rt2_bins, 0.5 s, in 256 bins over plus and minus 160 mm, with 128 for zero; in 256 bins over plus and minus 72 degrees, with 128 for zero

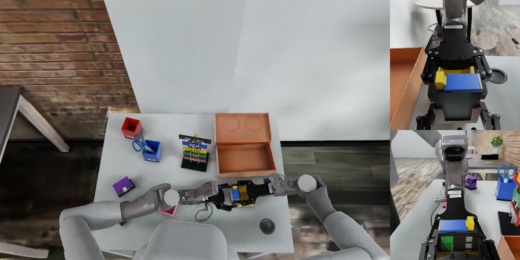R 298 -175 111, -11 98 -16, 99 11 -1, 56. L 297 -165 68, 10 -94 -34, -99 -10 -1, 69. Camera 15 -21 1214, 45 1 -89, 2 -100 0

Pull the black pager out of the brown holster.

0 128 128 128 128 128 128 201 128 128 128 128 128 128 149
